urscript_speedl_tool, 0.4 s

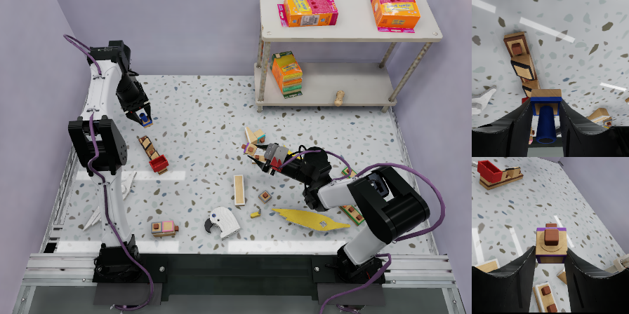R 56 815 482, -89 0 45, 41 -45 79, 31. L -284 834 610, 13 99 8, 89 -16 43, 31. Camera 961, 0 87 49, 100 -1 0

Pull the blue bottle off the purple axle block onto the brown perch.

speedl(in_tool([0.000, 0.000, 0.000, 0.00, 0.00, 0.00]), a=5) # right
rq_move(255) # right
speedl(in_tool([0.013, -0.027, 0.025, 0.11, 0.03, -0.10]), a=5) # left
rq_move(255) # left
